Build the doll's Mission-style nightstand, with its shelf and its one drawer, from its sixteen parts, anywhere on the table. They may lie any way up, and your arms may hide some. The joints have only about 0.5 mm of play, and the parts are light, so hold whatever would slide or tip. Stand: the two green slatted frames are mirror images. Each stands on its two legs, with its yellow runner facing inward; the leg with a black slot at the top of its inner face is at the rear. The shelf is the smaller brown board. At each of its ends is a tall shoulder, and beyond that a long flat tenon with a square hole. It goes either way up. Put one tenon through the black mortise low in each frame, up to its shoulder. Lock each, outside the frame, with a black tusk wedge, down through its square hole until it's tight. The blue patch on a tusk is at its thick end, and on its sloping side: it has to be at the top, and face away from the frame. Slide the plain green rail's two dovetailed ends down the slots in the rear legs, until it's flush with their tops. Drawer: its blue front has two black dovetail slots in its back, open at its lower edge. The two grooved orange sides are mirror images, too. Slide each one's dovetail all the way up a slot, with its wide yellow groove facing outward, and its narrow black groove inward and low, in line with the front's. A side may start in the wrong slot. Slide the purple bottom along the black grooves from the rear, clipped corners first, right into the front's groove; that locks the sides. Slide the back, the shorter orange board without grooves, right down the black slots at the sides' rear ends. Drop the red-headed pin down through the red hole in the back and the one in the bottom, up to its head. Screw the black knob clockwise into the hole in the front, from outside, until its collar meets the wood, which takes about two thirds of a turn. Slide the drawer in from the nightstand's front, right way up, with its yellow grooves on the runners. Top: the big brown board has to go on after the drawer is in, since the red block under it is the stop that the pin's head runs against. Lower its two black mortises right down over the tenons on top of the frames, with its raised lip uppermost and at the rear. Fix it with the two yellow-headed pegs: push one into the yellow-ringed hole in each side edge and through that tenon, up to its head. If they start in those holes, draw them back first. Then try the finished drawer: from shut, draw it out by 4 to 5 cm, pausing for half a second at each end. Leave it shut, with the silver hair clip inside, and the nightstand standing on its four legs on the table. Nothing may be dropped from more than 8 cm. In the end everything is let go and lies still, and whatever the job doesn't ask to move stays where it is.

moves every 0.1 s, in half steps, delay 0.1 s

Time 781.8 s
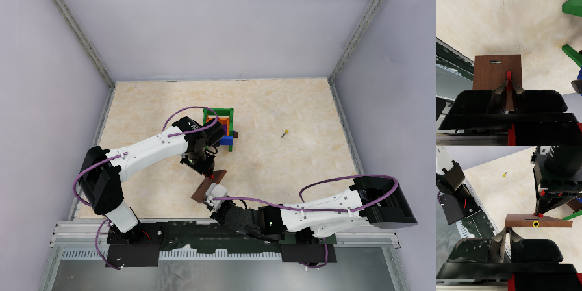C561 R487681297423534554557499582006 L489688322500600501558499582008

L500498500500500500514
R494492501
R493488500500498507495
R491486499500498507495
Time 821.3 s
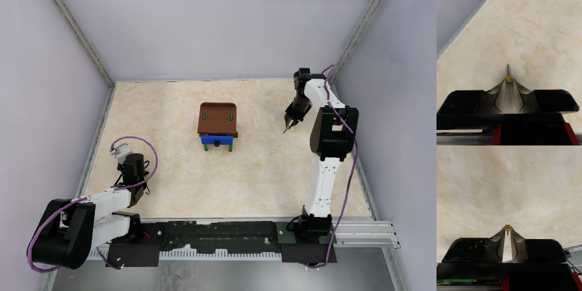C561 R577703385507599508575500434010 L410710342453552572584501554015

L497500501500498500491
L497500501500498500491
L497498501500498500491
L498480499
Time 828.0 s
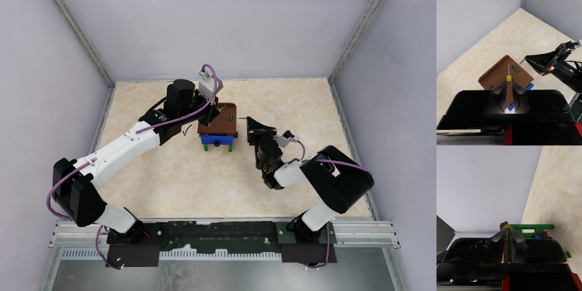C561 R530670373503502600502600498010 L500652369566542563569501427010

R501498498503504502491 L522544496500514500491
L519540493500512500491
L519532493500512500491
L516526494503512499491
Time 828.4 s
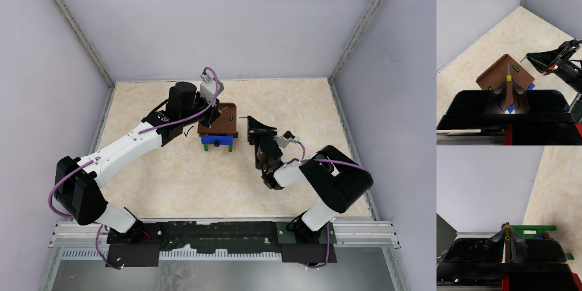C561 R531669373505500600501600500010 L501655369566543562568501427010

L516524494503512499491
L513526494500512500491
L513526494500512500491
L512524493500512500491
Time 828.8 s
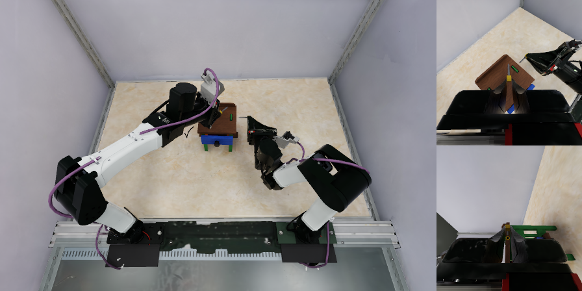C561 R531669373505500600500600500010 L502655369567542562568501426010

L508516496500508500491
L504504498
L502494501
L499494502
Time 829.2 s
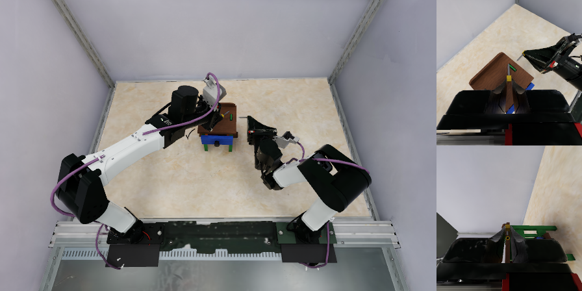C561 R531669373505500600500600500010 L503659368569543558564501423010

L499496502
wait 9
R497502498
R493504496
R490504493
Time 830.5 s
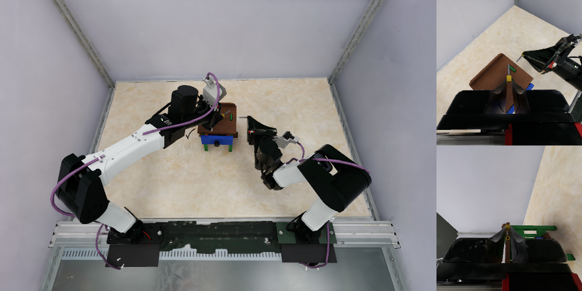C561 R531669373505500600500600500010 L503658368570542558564501423010

R490504493
R496504495
R501504498
R503504499
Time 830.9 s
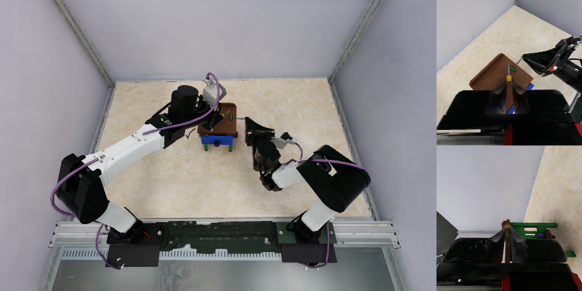C561 R529669372504500600500600500010 L503658368570542558564501423010

R503504499
R503504499
hold
hold
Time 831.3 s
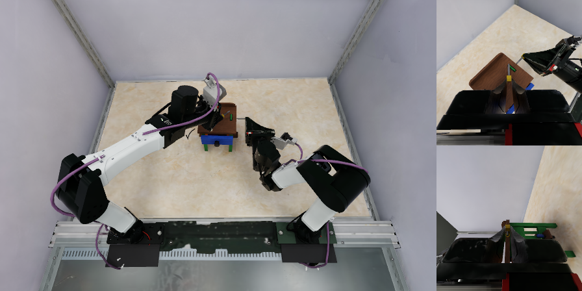C561 R529669372505500600501600500010 L503658368570542558564501423010

hold
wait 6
R497500501
R493498500
R490498501
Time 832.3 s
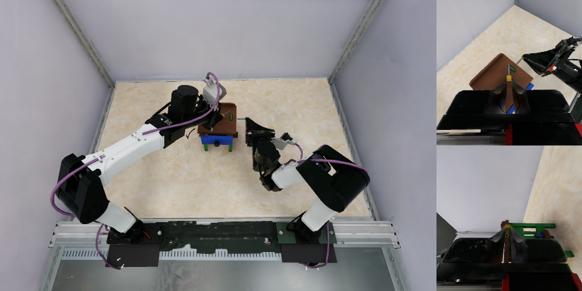C561 R529670372505501600501600499010 L503658368570542558564501423010

R489496502499500502490
R488494504
R487492506
R487492506
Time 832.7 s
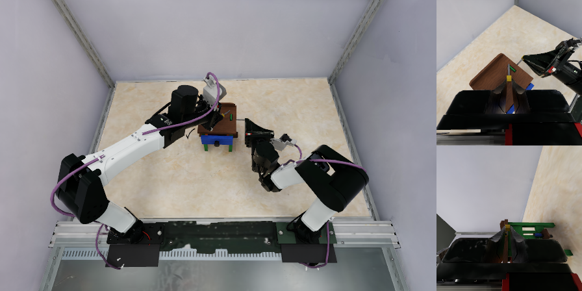C561 R529670371506501600502600499010 L503658368570542558564501423010

R488492507
R488492507
R487492508
R487492508
R488492507
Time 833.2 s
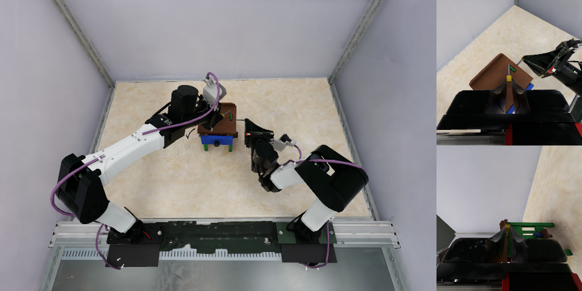C561 R528670372507502600502600498010 L503658368570542558564501423010

R489492505
R492492502
R493492500
R494494498
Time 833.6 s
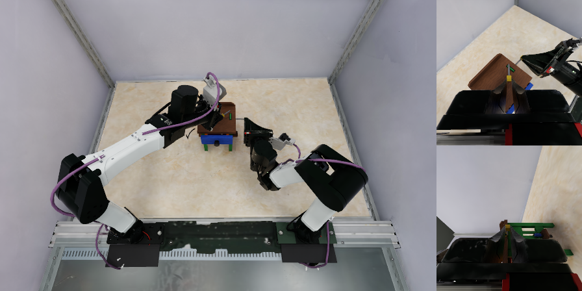C561 R528670372507502600502600498010 L503658368570542558564501423010

R494494498
R494494498
R494494498
R496494499
R496494499
R496494499
R496494499
R498496499
R498496499
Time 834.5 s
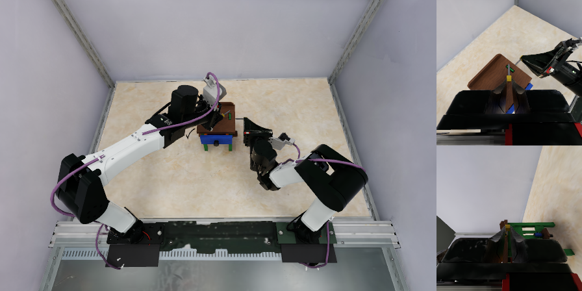C561 R527670372506502600501600498010 L503658368570542558564501423010

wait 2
R506498499
R512496501
R516498501
R521498502
R526500501
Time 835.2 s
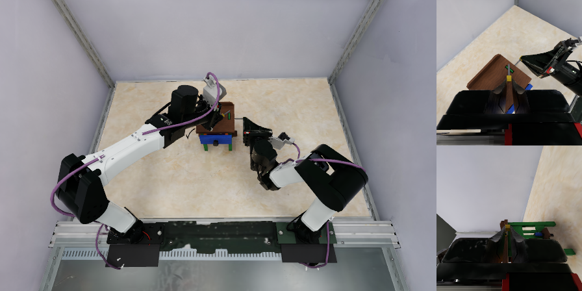C561 R527669373504501600501600499010 L503658368570542558564501423010

R530500498
R531502497498508499491
R529502496498508499491
R527504496498508499491
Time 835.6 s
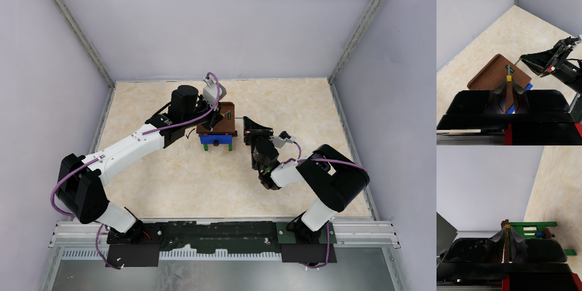C561 R527668373503501600500600499010 L503658368570542558564501423010

R527508496497508498491
R527508496497508498491
R528508497497508498491
R526508498497508498491
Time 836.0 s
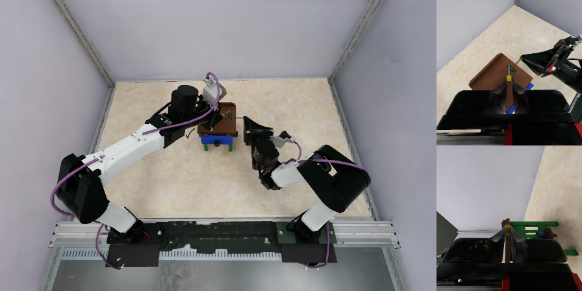C561 R527668372502501600500600499010 L503658368570542558564501423010

R522508500498508499491
R516510501498508499491
R513508502498506499491
R511506502
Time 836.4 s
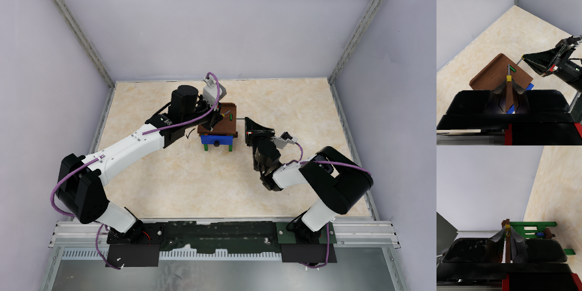C561 R528669372503501600500600499010 L503658368570542558564501423010

R508504503
R506502502
R503502502
hold
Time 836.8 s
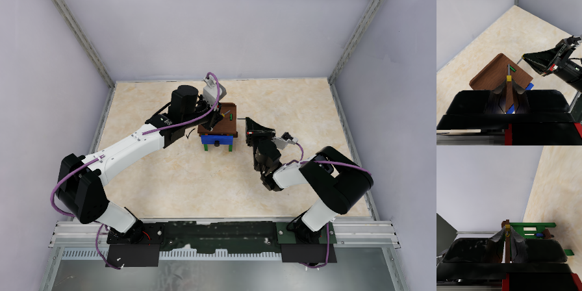C561 R529669372504501600500600499010 L503658368570542558564501423010

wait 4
R498502503
R497502505
R496502507499500497490
R496500509
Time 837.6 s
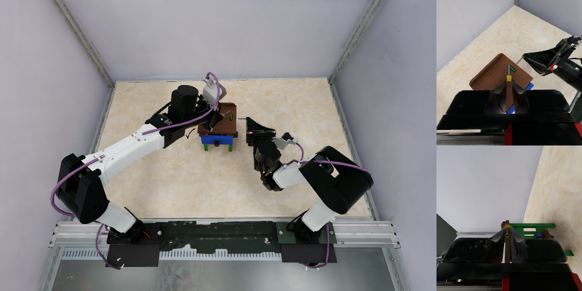C561 R530670372505502600501600498010 L503658368570542558564501423010

R496496507
R496496507
R493496507
R493496507
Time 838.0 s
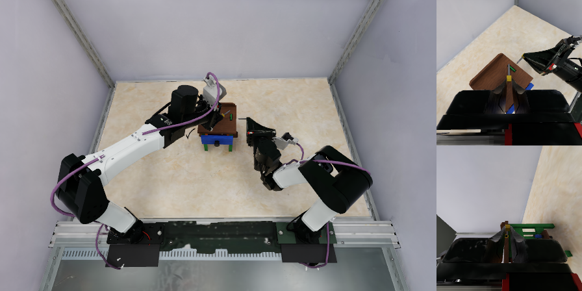C561 R530670372505502600501600498010 L503658368570542558564501423010

R494496506
R494494506
R495494504
R496498502
hold
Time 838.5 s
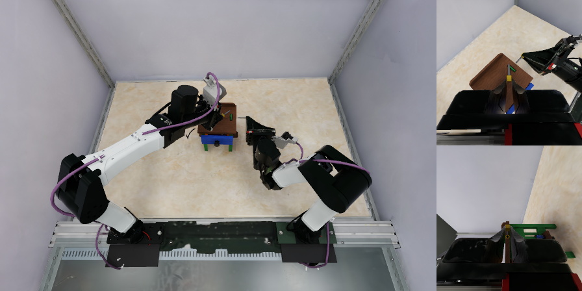C561 R530669373505501600500600499010 L503658368570542558564501423010

hold
hold
hold
R494502498498498499490
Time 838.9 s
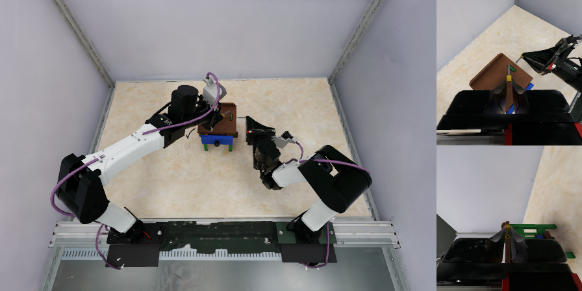C561 R529669373505501600501600499010 L503658368570542558564501423010

R489502495498496499490
R486502493
R484500492500494500490
R482500491
R481498492
R484498492
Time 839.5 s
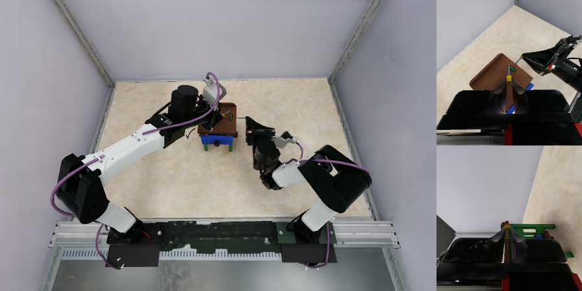C561 R529669373505502600502600498010 L503658368570542558564501423010

R487498494
R489498495
R489498495
R489498495
R491498496
R492498497
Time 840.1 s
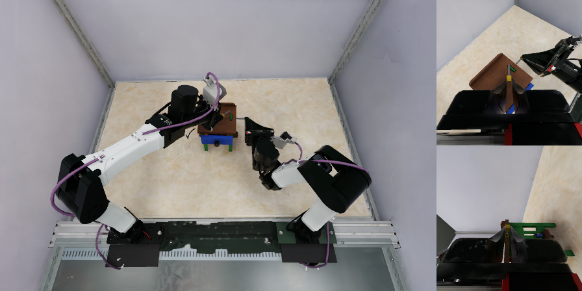C561 R528669372504502600502600498010 L503658368570542558564501423010

R492500497
R492500497
R494500498
R494500498
R494500498
R494500498
R496500499
R497500498
R497500498
R497500498
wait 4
R496500499
R493500500
R493500500500500500490
R492500502500502500490
R492500502
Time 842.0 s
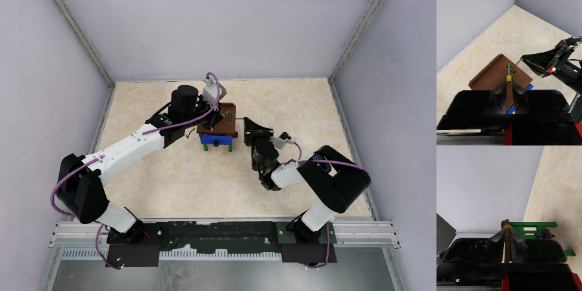C561 R527669372503501600501600499010 L503658368570542558564501423010

R497502505500506500490
R510502507500510500490
R512502508500510500490
R513502506500510500490
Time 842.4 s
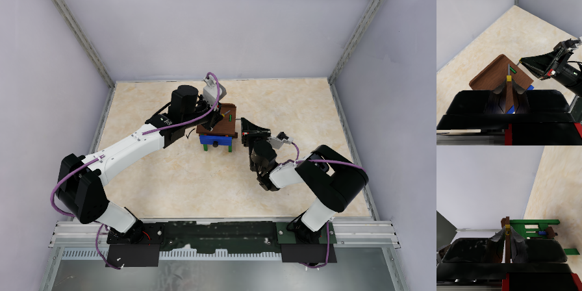C561 R525669372502501600501600499010 L503658368570542558564501423010

R513502506498508499490
R513502506498508499490
R513502506498508499490
R513502506498508499490
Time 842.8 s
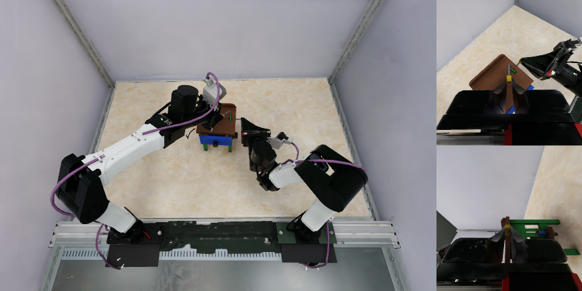C561 R525669372502501600501600499010 L503658368570542558564501423010

R511502505498508499490
R509502504500506500490
R509502504
R511500502
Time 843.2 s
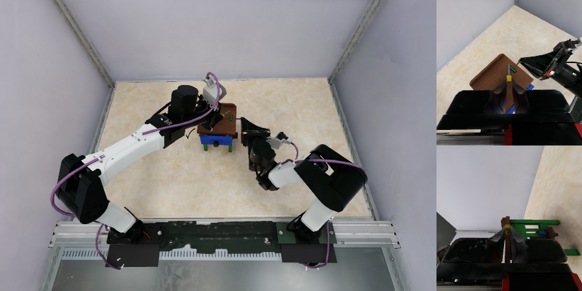C561 R524669372503501600501600499010 L503658368570542558564501423010

R509500501
R509500501
R509500501
R509500501
R507500500
R504500501
R504500501
R504500501
R504500501
hold
L499498512502516501491
L497496522501530503491
L502494530502544504491
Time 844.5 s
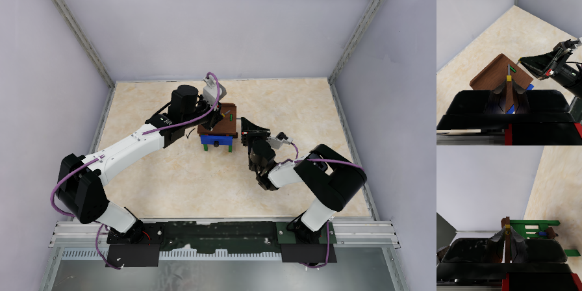C561 R525669372504501600501600499010 L503657369571542557563501422010

L503502531501554506491
L510518507497546508491
L513524492494550508491
L512524486493548507491
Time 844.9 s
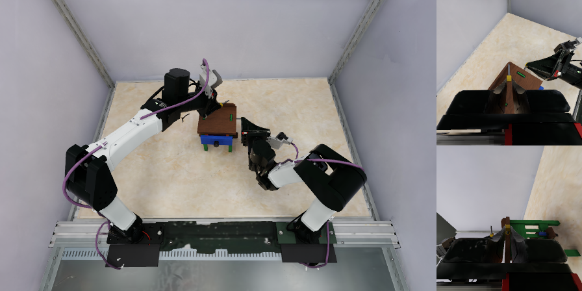C561 R525669372504501600501600499010 L502654377579540547551503414010

L512516493494546506491
L504520493495536504491
L502524489494534506491
L503524488492536504491
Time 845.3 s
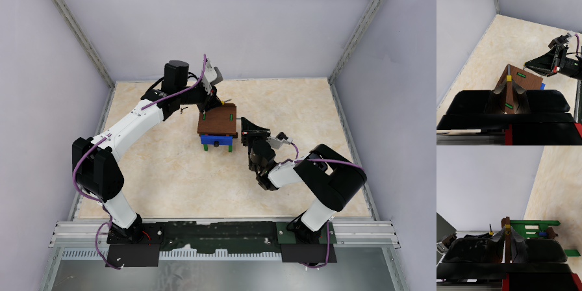C561 R525669372504501600501600499010 L503653379585541534535504407010

L506518494492538504491
L502520497492536504491
L499526487492530504491
L501528477491522503491
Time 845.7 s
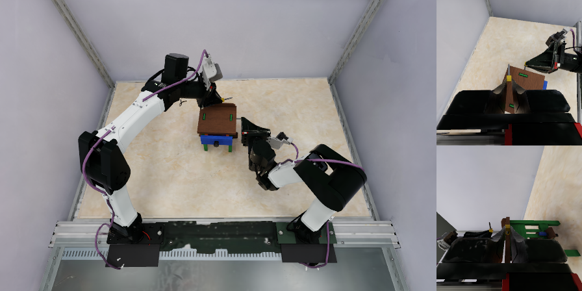C561 R525669372504501600501600499010 L504652382588541525525505403010

L501526474489518502491
L503522478490514501491
L503520481492512502491
L503520485492510502491
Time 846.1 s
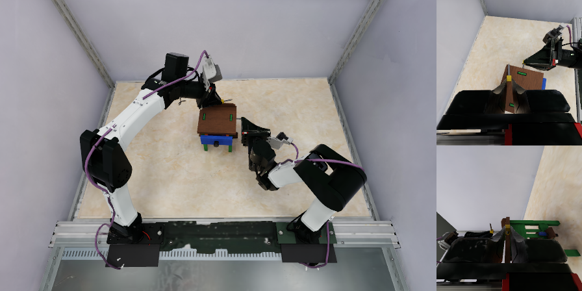C561 R525669372504501600501600499010 L504653380588542521521504402010

L502518487493508500491
L501514491494506501491
L499506494
L498504499
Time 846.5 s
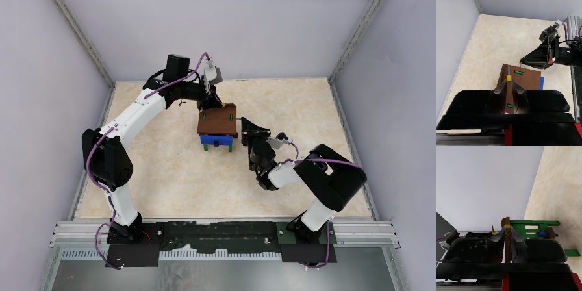C561 R525669372504501600501600499010 L504655378589543516517501401010

hold
hold
L501496503
L501496503
hold
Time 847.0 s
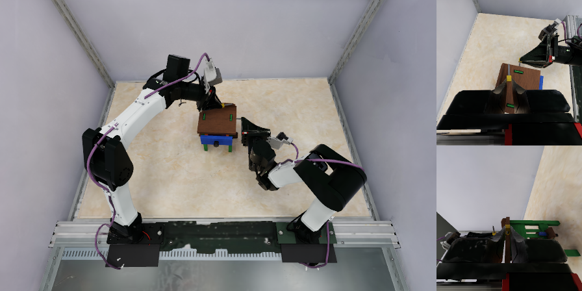C561 R525669372504501600501600499010 L504655378589543515516501401010

hold
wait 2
L490492501
L479484498500502500491
L471474497
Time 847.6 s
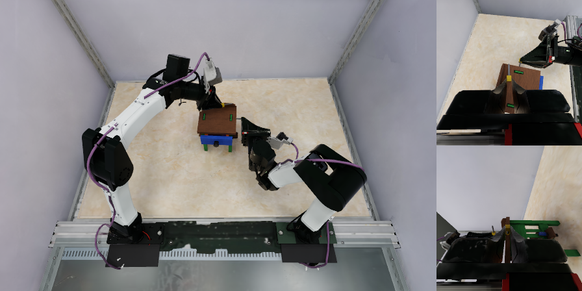C561 R525669372504501600501600499010 L503655379589543515517501401010

L466470494499504502491
L446478488496510502491
L427486483495516504491
L417498480492518504491
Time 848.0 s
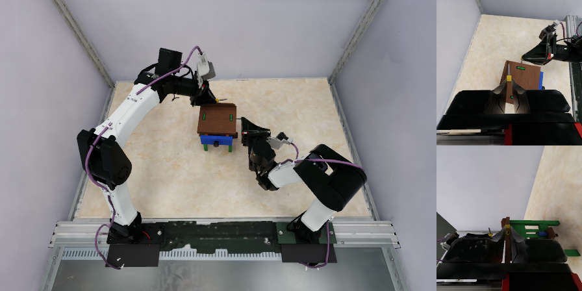C561 R525669372504501600501600499010 L497650380589543516516503401010

L412516477488522507491
L415530469486526507491
L435532464487526506491
L433540460485526504491
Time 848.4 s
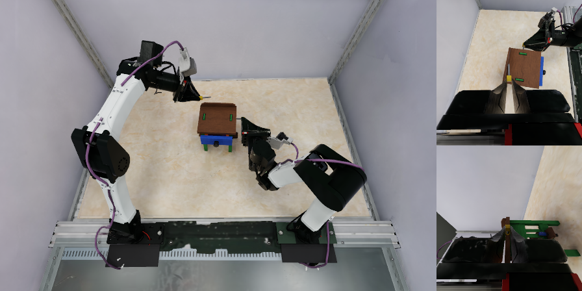C561 R525669372504501600501600499010 L483650382588546510510502401010

L435544457485526504491
L445534460486524503491
L458540462487522501491
L473540461486520500491
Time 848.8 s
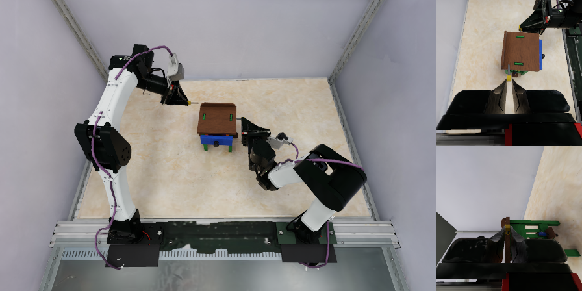C561 R525669372504501600501600499010 L471656381587550500501499400010

L483540460488518499491
L486534467489516498491
L490526472491512496491
L498526474489510498491
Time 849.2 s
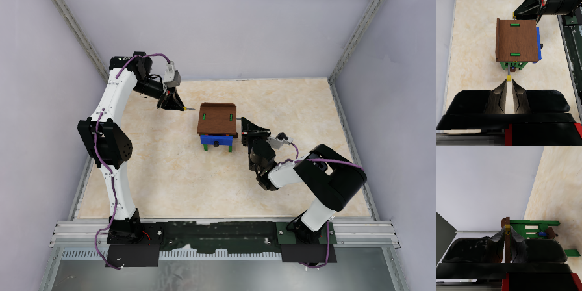C561 R525669372504501600501600499010 L468662379586551494493499400010

L506522477489506495491
L513522477489504495491
L514524476488504497491
L516522480491504496491
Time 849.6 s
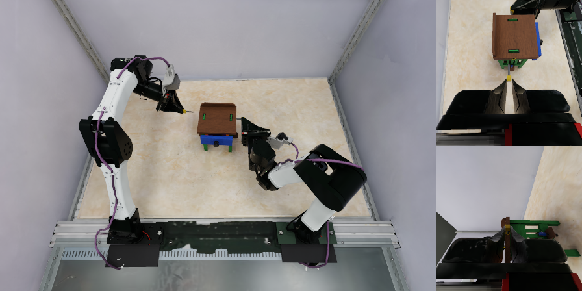C561 R525669372504501600501600499010 L467665378586551491492496400010

L517516482493504496491
L518512481493502496491
L518508481493502496491
L517500478493502496491
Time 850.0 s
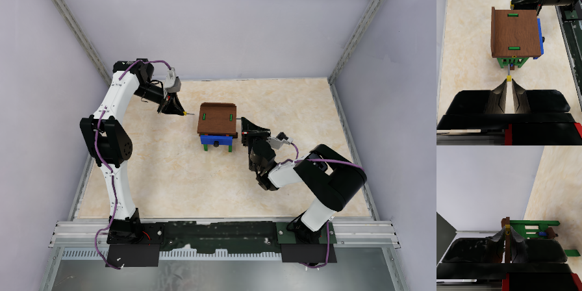C561 R525669372504501600501600499010 L467668379586551491492496400010

L516492480493504496491
L516492477493504496491
L517490475492504497491
L514490476492502497491
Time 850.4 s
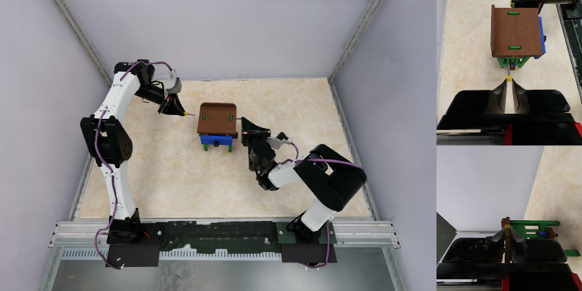C561 R525669372504501600501600499010 L468668379586551491491497400010

L510492478492502497491
L502492482494500498491
L497488491
L496488495
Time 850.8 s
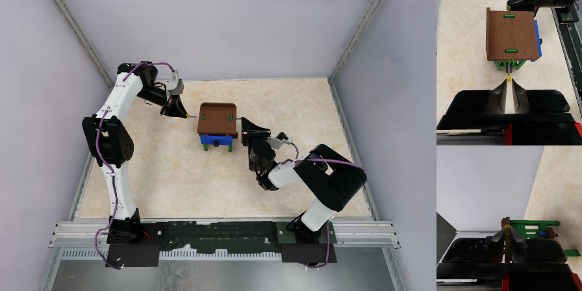C561 R525669372504501600501600499010 L470668377586549488490494401010

L497490498
L497496501
hold
L498504503
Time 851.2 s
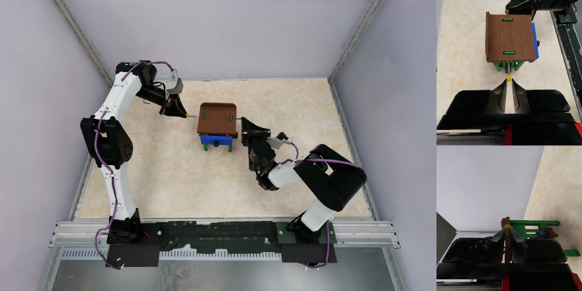C561 R525669372504501600501600499010 L470667376586549488490494401010

L498504503
L498504503
L498504503
L498504503
L498504503
L499504502
L501504503
L502504501
L504502501
L504502501
L507502500501498498491
L506500502
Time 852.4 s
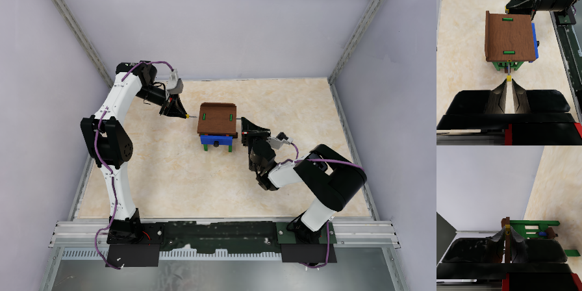C561 R525669372504501600501600499010 L470667376586549488491492401010

L506496502
L507488504507500497491
L505486503507502497491
L506486502507502497491
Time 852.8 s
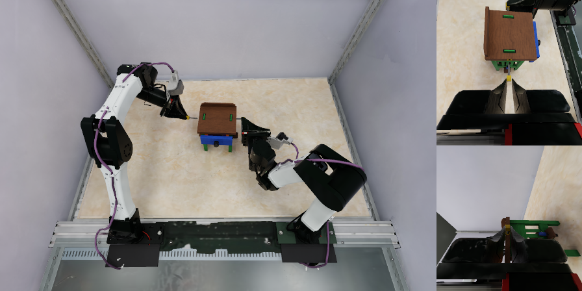C561 R525669372504501600501600499010 L470669376586549488492491401010

L504486501507502497491
L504488501506502499491
L504490501
L504496501
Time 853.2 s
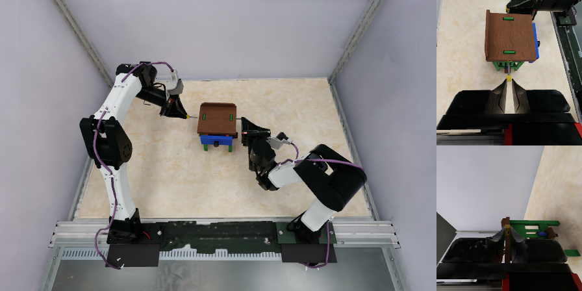C561 R525669372504501600501600499010 L470667376587549489492493401010

L503500502
hold
hold
hold
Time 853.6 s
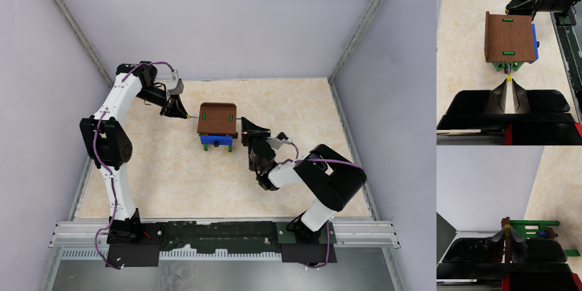C561 R525669372504501600501600499010 L471667376587549489491493401010

hold
hold
L500504500
L500504500
